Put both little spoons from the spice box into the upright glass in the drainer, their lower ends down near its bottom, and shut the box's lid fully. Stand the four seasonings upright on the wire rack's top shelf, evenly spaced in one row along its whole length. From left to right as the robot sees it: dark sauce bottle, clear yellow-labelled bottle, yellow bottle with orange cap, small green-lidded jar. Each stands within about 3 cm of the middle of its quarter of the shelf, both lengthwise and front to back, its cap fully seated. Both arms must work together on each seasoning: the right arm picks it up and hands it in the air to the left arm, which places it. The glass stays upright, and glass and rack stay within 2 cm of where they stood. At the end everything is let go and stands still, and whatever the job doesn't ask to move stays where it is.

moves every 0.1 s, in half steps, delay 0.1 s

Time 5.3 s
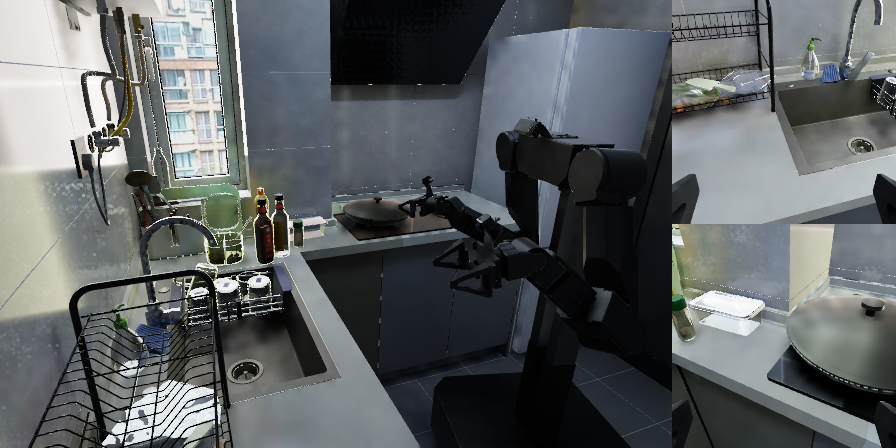C520 R569611611430517570571500571099e666644581 L554590430402517492492502600099e662633434

R508484503 L524406476499500518500
R504492500 L522422477499500516500
R504496500e494498532 L515442487499500512500
R504496500e493498538 L511460489499500508500
R498492498 L506474496500500506500
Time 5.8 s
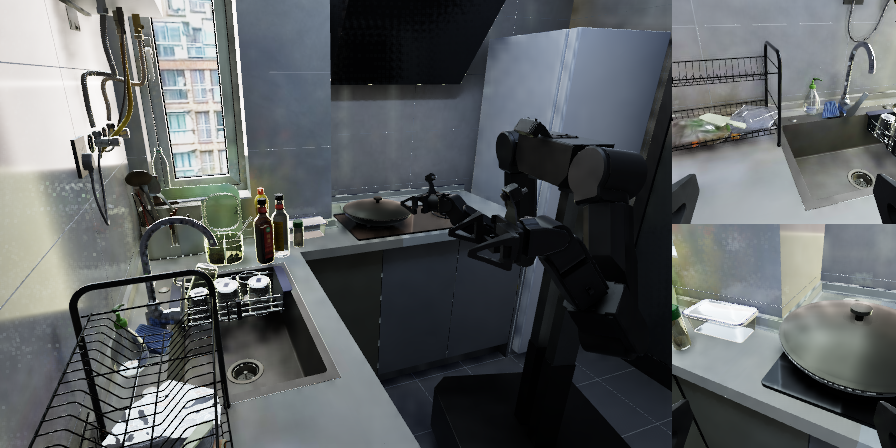C520 R571609612431515571572501569099e665644585 L558574426400506493493500600099e658629428

L504484496
L504486498
L504486498
L504488498
L502488498
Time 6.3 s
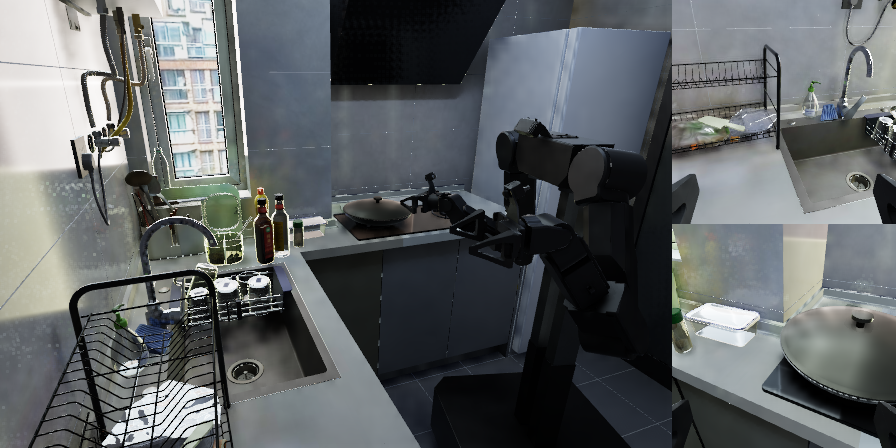C520 R570608612431514571572500570099e665644588 L559572425400506493493499600099e658629427

L502490498
L502494498
L502496500
hold
hold
